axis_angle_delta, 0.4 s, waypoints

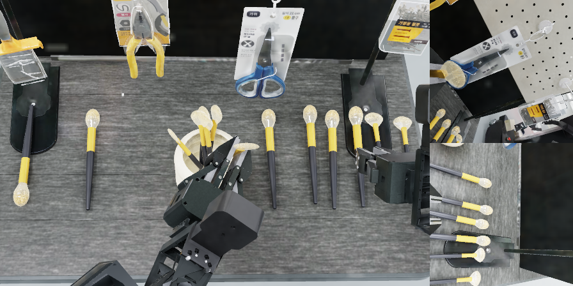R 528 -207 138, 62 25 -74, 19 -97 -16, 19. L 478 -2 234, 93 -34 -17, -38 -84 -39, 9. Camera 153 29 875, 47 -1 -88, 3 -100 3

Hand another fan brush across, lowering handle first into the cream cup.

right position: 1.5 -5.8 -7.9; rotation: -0.62 -0.33 -0.71 14.1; gripper: 2.0
left position: 7.6 2.4 0.3; rotation: -0.59 0.77 0.26 29.1; gripper: 0.0
